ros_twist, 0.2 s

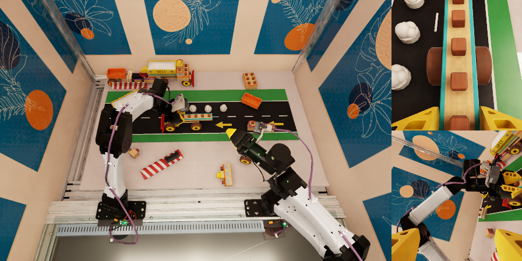R 204 -129 274, 69 73 2, 28 -24 -93, 65. L 411 54 75, 2 -71 -71, -100 -3 0, 31. Camera -166 -1 943, 50 -1 -87, -1 -100 0

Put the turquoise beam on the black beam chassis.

right_twist: {linear: {x: 0.000, y: 0.000, z: 0.000}, angular: {x: 0.00, y: 0.00, z: 0.00}}
right_gripper: {position: 0.065}
left_twist: {linear: {x: 0.000, y: 0.037, z: 0.001}, angular: {x: 0.00, y: 0.00, z: 0.00}}
left_gripper: {position: 0.000}
